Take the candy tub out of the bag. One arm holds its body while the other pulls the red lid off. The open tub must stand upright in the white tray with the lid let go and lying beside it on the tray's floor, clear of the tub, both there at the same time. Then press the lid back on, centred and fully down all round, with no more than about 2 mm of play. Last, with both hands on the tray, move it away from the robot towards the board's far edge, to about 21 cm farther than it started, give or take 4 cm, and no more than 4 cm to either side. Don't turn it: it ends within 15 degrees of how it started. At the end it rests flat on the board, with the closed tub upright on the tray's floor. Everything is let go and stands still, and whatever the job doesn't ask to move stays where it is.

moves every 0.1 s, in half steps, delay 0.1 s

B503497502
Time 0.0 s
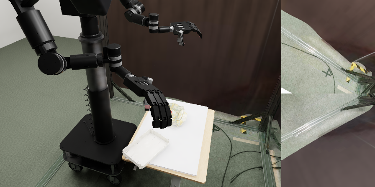C534 R508662449578562489481506402117e397618489 L591661678566562457452491413122e480617714 E500569

B506493502
B509489501
B512486501
B513484501
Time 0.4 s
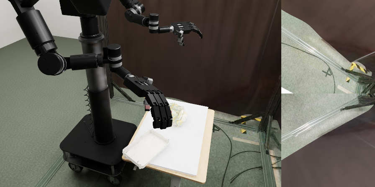C534 R509662447578562489481506402117e397618487 L592662677566562457452491413122e480617713 E500568

B514484501
B514484500
B514484500
B514484501
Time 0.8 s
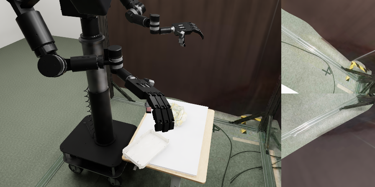C534 R510662443578562489481506402117e399618483 L593662672566562457452491413122e482617709 E500568

B514484501
B514484501
B514484501
B514484501
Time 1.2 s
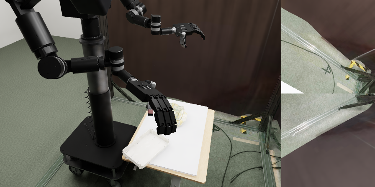C534 R512662439578562489481506402117e401618479 L595662668566562457452491413122e484617705 E500568

B514483501
B514483500
B514483500
B515484501
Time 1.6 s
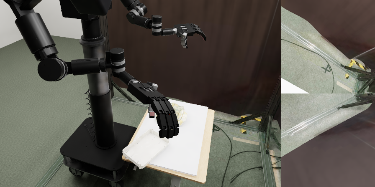C534 R514662435578562489481506402117e403618474 L596662664566562457452491413122e485617700 E500568

B515484501
B511488500
B508491500
B505494501
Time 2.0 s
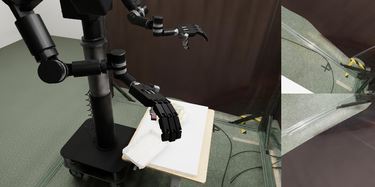C534 R516662430578562489481506402117e404618470 L598662660566562457452491413122e487617696 E500568

hold
hold
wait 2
R504498505500498500500e501500502
R516498520497492499500e501502508
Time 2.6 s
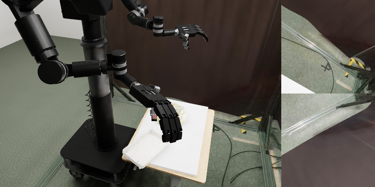C534 R516662430578562490482506402117e405618470 L598662659566562457452491413122e487617695 E500568

R531496540494484500500e502502516
R543494561490476501500e501504525
R551494584487468500500e499504534
R557498607488460502500e498506541
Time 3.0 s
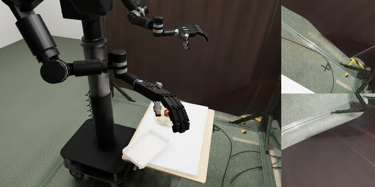C534 R524661440579562497496500400117e405618474 L598662659566562457452491413122e487617695 E500568

R559500630487456505500e498504547
R556502650484452503500e499504551
R551506673483446506500e497502556
R538512690482442509500e496500561
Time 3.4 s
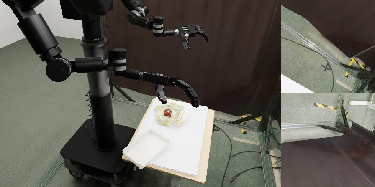C534 R537661470574565518532489406117e404619484 L598662659566562457452491413122e487617695 E500568

R523518702482442510500e494498561
R507524710481440513500e495496563
R490528711479440514500e493494564
R471534706480440516500e493492564
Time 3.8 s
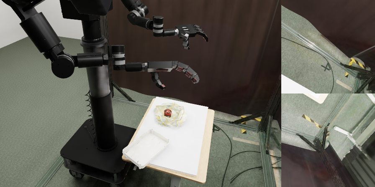C534 R541665514555575537571482432117e403619497 L598662659566562457452491413122e487617695 E500568

R454536699481442517500e490490563
R440538683479446518500e492488560
R432538666481448517500e493486553
R428536642478452516500e492486549
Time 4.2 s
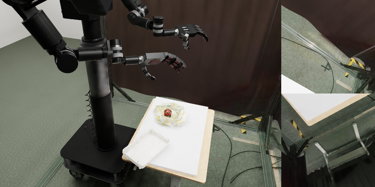C534 R530673555526587542595485471117e401616510 L598662659566562457452491413122e487617695 E500568

R425532622483458517500e491486548
R427528600482462515500e491486541
R434522578486470514500e493488534
R449516559488476508500e495490527
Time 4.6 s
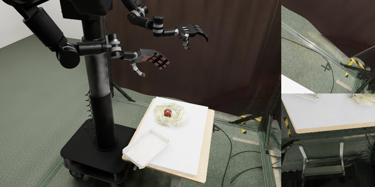C534 R514680579503594534600496503117e400614519 L598662659566562457452491413122e487617695 E500568

R461512539491482505500e497492520
R476506521496490506500e498494513
R493502509e500496506
hold
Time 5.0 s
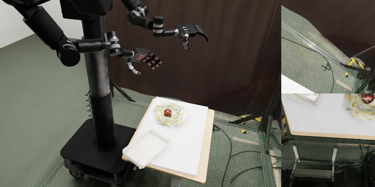C534 R507683586495596529599501514117e399612523 L598662659566562457452491413122e487617695 E500568

hold
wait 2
L499506498e500500500
L501522491495504504500e501500502
L502546482491510510500e499500504
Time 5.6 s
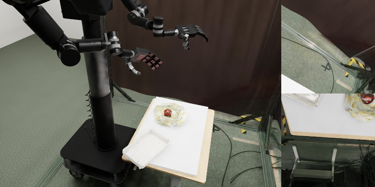C534 R507683586495596529599501514117e399612523 L598663658566562456451490413122e487617695 E500568

L500570475488514515500e501500504
L493588469483516519500e502498506
L485600463478516521500e502498506
L477610459473516525500e504498505
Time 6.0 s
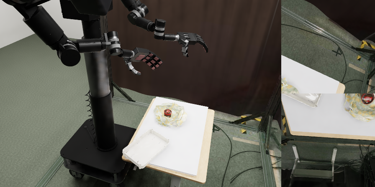C534 R507683586495596529599501514117e399612523 L597679651553562442444474421122e487617696 E500568

L466614457468516528500e505498507
L455610457462512530500e503498509
L447600457456508531500e503498509
L442586457452506532500e503498509
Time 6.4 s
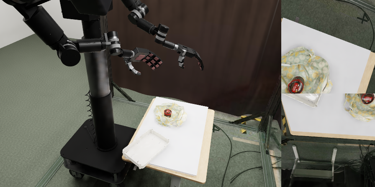C534 R507683586495596529599501514117e399612523 L589703641533552421445442439122e488617698 E500568

L440570462451502530500e503498508
L443550465449496529500e503498508
L449532471448494527500e505498509
L460514478449490524500e505498509
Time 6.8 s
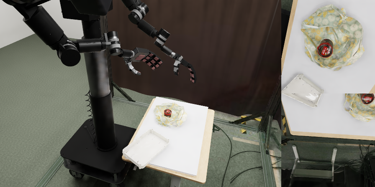C534 R507683586495596529599501514117e399612523 L575717631524518405464410474122e489617700 E500568

L467500486454490520500e503498508
L476488492455488518500e503498508
L485482499461488516500e505498509
L496478506466488512500e505498507
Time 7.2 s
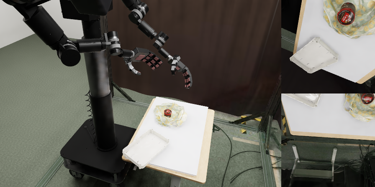C534 R507683586495596529599501514117e399612523 L570715628532489406479402504122e489616701 E500568

L496482508473490507500e503498503
L500484506479490505500e501498504
L501490504489496504500e501498502
L501496502e500500500
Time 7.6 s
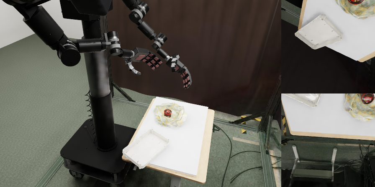C534 R507683586495596529599501514117e400612523 L569712629538477410482403517122e490616702 E500568

hold
hold
hold
hold
R499512498500500500460 L503504497497498499460
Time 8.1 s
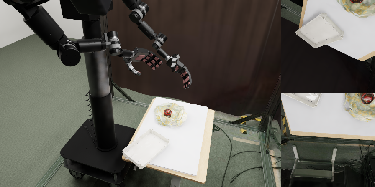C534 R507683586495596529599501514117e400612523 L569712629538477410483403518122e491616701 E500568

R499524498500500500460 L506508492493498498460
R501528497500500500490 L507508489489498500488
R502526499500500500492 L509508488490498501487
R502530499 L505516490492498501500
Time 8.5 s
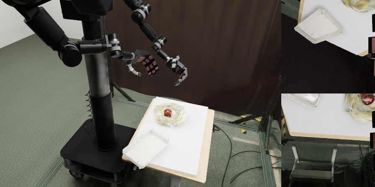C534 R507687586495596529599501514069e401614522 L570713628539472412482404523068e495615694 E500568

R502530499e504538486 L507514489493498498500
R499532498e505540483 L505514490491498499500
R501526497 L504514492494500500500
R500526500 L506512492494500500500
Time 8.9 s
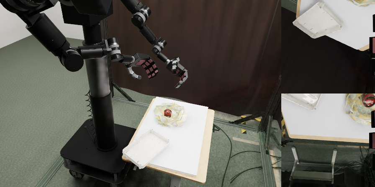C534 R507694586495596529599501515068e402622520 L571716626540466415481406529069e496622694 E500568

R500526500 L509508490491498499500
R500532500 L504514494491498499500
R500532500 L504514494491498499500
R500530500 L506514492491500499500
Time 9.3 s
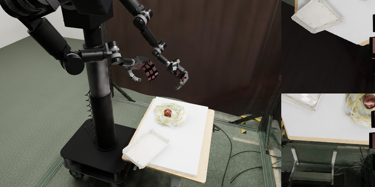C534 R508698586495596529599501514068e402626520 L572717624540461417480408534069e498625691 E500568

R500530500e506536487 L506514492492500501500
R500532500e507536485 L506514494494498500500
R501526497 L504510494493498498500
R500526500 L503512497493500498500
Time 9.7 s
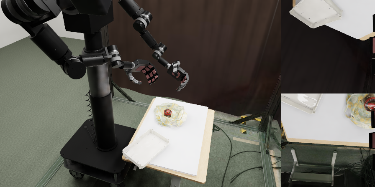C534 R508704586495596529599501514068e403633518 L574719623541456420480410539069e498631691 E500568

R500530500 L504512494494500500500e506526494
R500532500 L504512494491498499500e506528494
R500530500 L504512494491498499500
R500532500 L507514495492500501500
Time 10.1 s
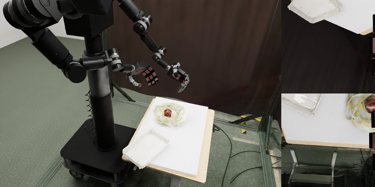C534 R508710586495596529599501514068e403639518 L574721622541451423479413545069e499637691 E500568

R500530500e504536488 L506512494491500499500
R500532500e504538488 L504514494493498498500
R501526497 L505512496494498500500
R500526500 L504510499493500498500
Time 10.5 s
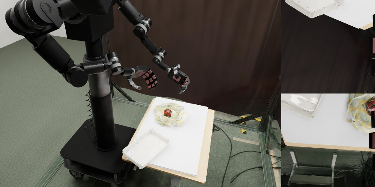C534 R508716586495596529599501514068e403646517 L576723620541446427478416550069e498644692 E500568

R500530500 L503510497491500499500
R500532500 L506512498491498499500
R498530501 L506512498493498498500
R498530501 L506512498491500499500
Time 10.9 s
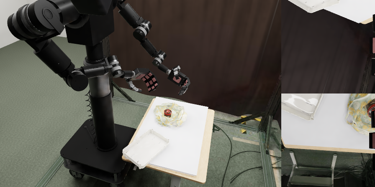C534 R508722586495596529599501514068e403652517 L577724620541441431477420555069e498651692 E500568

R500532500 L505512496491500499500
R500532500e506532492 L505514496494498500500
R500526500 L504510499494498500500
R502526499 L502510499493500498500e522512473
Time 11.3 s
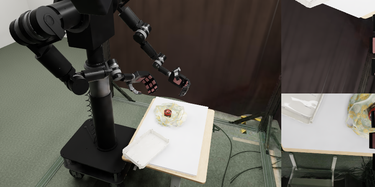C534 R507727586495595529599501514069e403658517 L577726620542437435476423559069e498656692 E500568

R500528500 L508508497491500499500
R500532500 L504514499491500499500
R500530500 L506512498493498498500
R500532500 L506512500493498498500
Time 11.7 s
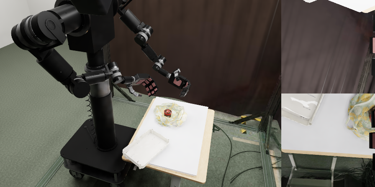C534 R508732586495596529599501515069e403663516 L578728619542433439475427564069e501660690 E500568

R500532500 L504512499491500499500
R500532500 L504512499491500499500
R498526501 L504510501493500498500
R498526501 L503510501494498500500
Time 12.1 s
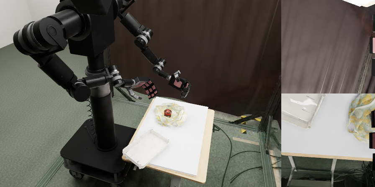C534 R508738586495596529599501515069e403670516 L579729619541429443474431568069e501666690 E500568

R500528500 L503512501491498499500
R501528497e499538498 L504510499490500497500e495540510
R500534500 L504516501493500498500e493544517
R500532500 L504514505491500499500
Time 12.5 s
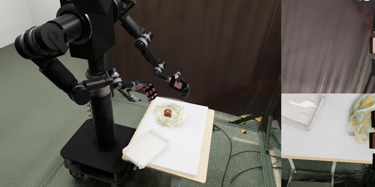C534 R508744586495596529599501514069e403675516 L580731619541425448473436572069e501672689 E500568

R500530500 L503510503491500499500
R500532500 L505512502493498498500
R500526500 L504510501493498498500
R500526500 L503512501493500498500
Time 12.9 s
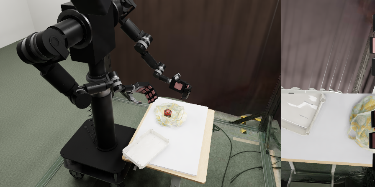C534 R508750586495596529599501515069e403682516 L581733620541422453472440575069e500678690 E500568

R498530501e501528497 L503512503493500498500e512522485
R498532501 L504512505491500499500e510522486
R500530500 L503510503491500499500
R500532500 L503514503493500498500
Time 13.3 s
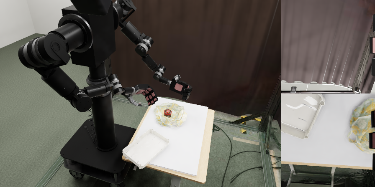C534 R508755586495596529599501515069e403688516 L582734621540418458471446579069e502684689 E500568

R500532500 L503512503493498498500
R500530500 L503512503493498498500
R500526500 L501510504494500500500
R500524500 L501510504494500500500
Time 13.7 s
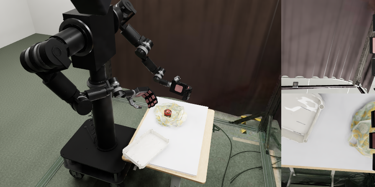C534 R508761586495596529599501515069e403693516 L582736622539416463470450581069e501689689 E500568

R500520500 L503508501493500498500e497530510
R500522500 L503510503e496530512
R500520500 L502508506496500499500
R500516500 L501506502495500498500
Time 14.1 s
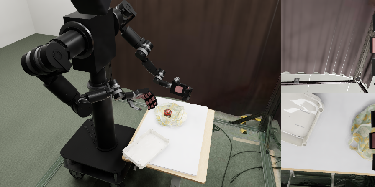C534 R508765586495596529599501515069e403697516 L583737622539414466470454583069e502694689 E500568

R500516500 L501508502e509508484
R500516500 L501508502496500499500e509508484
R500512500 L503504503
R500512500 L500508500
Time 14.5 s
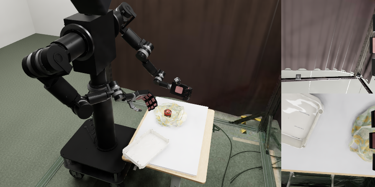C534 R508768586495596529599501515069e403700516 L583738623538413469469457585069e503696688 E500568

R500510500 L501504502497500499500
R500510500 L500504500
R498510501 L500506500
R498508501 L500504500497500499500
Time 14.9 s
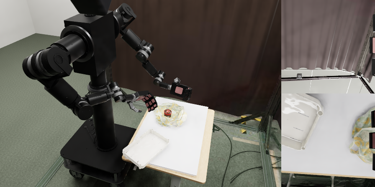C534 R508770586495596529599501514069e403702516 L583739623538412470469458585069e503698687 E500568

R500508500 L501504502
R500508500e502506495 L501504502
R500506500 L502502499498500501500
R501506497
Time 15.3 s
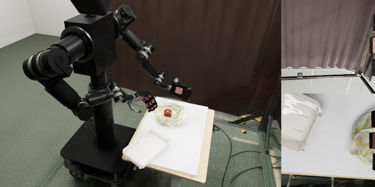C534 R508771586495596529599501514069e403704516 L583739624538412472469459586069e503699687 E500568

R499506498 L500504500
R500506500 L501504502497500499500
R500506500 Le496512495
R500508500 L503504501
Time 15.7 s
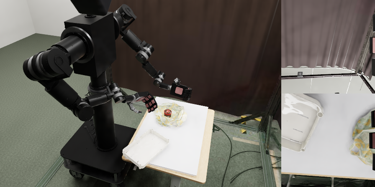C534 R508772586495596529599501515069e403704515 L583740624537411472469460586069e503700687 E500568

R500506500 L503502501498500501500
R500506500
R500506500 L500504500497500499500
R500504500 L501504502
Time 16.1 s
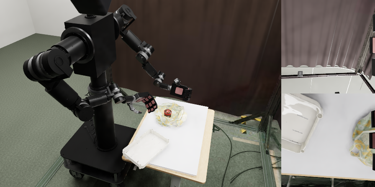C534 R508773586495596529599501514069e404705515 L583740624537411473469460586069e503701687 E500568

L500504500
hold
hold
hold
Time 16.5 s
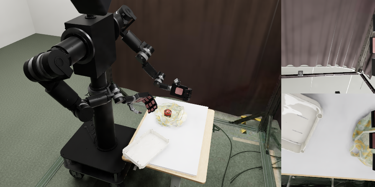C534 R508773586495596529599501515069e403706515 L583740624537411473469461587069e502702687 E500568

hold
hold
B505501504
B510504509
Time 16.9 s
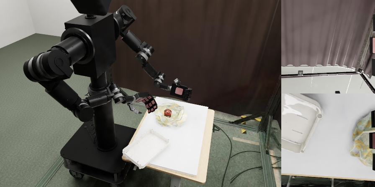C534 R508773586495596529599501515069e404706515 L583740624537411473469461587069e503702687 E500568

B514506513
B518508515
B519509518
B520509519
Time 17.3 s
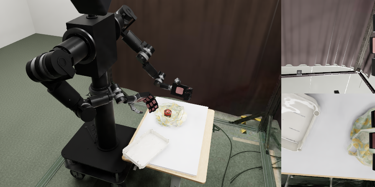C534 R510773588495596529599501516069e407706515 L585740627538411474467461586069e504702688 E500568

B520509519
B520510520
B520510520
B520510520
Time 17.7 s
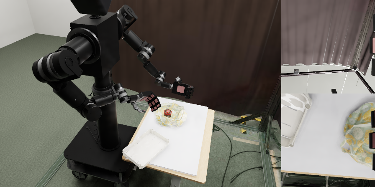C534 R515773591494596529598501519069e415706515 L589740632538411475465461585069e505702691 E500568

B520510520
B520510520
B520510520
B520510520
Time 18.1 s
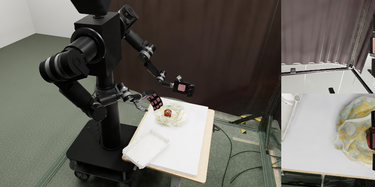C534 R520773595493596529598501522069e422706516 L593740638539411477462461584069e507702694 E500568

B520509520
B520509520
B521509520
B521510520
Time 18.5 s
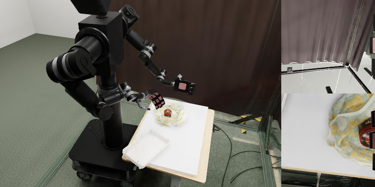C534 R525773599492596528597501525069e429706517 L596740645540411478459461583069e509702698 E500568

B521510520
B520510521
B520510521
B520510521
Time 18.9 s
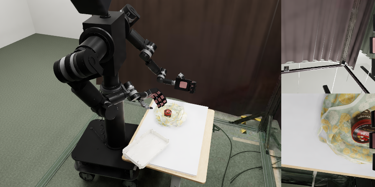C534 R530773603491596528596501528069e437706518 L600740651541411479457461581069e511702701 E500568

B520509520
B520509520
B520509520
B520510520
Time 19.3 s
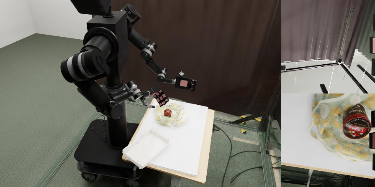C534 R535773607490596528595501532069e444706519 L602740657541411480454461580069e512702705 E500568

B520510520
B520510520
B521510520
B521509520
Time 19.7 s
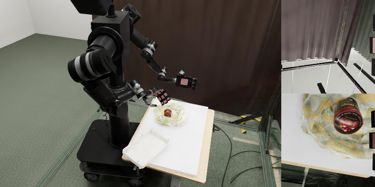C534 R540773612489596527594501535069e453706521 L606740665542411482451461578069e513702709 E500568

B521509521
B521509521
B520509521
B520510520
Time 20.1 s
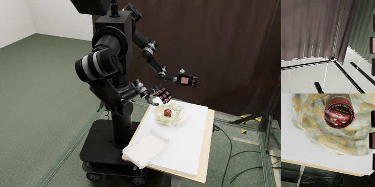C534 R544773616488596527593501538069e459706522 L608740671542411483449461577069e515702712 E500568

B515507515
B511505511
B507503507
hold
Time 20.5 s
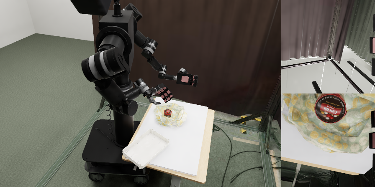C534 R547773620488596527592501540069e465706524 L610740676543411484447461575069e515702715 E500568

hold
hold
hold
hold
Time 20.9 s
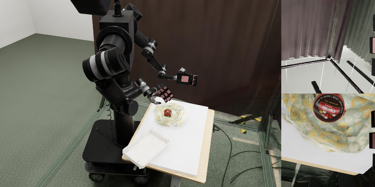C534 R547773620488596527591501540069e466706524 L610740677543411484447461575069e515702715 E500568

hold
R500502500500500500512 L500502500500500500512
R500502500500500500512 L500502500500500500512
hold
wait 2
